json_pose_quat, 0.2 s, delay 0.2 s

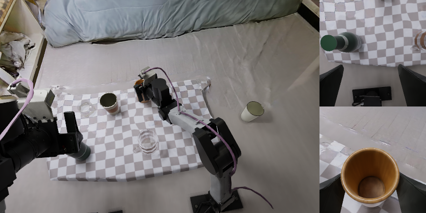R 544 -6 98, 85 47 -23, 48 -88 0, 70. L 247 226 315, 67 -6 -74, -9 -100 0, 87. Camera 57 -17 755, 48 -8 -87, -16 -99 0
{"right": {"position": [0.544, -0.006, 0.098], "rotation": [0.155, -0.760, -0.196, -0.600], "gripper": 0.070}, "left": {"position": [0.247, 0.226, 0.315], "rotation": [0.016, 0.933, -0.041, 0.358], "gripper": 0.087}}

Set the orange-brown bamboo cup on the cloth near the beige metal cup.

{"right": {"position": [0.542, 0.002, 0.097], "rotation": [0.162, -0.758, -0.204, -0.598], "gripper": 0.029}, "left": {"rotation": [0.015, 0.933, -0.042, 0.358]}}
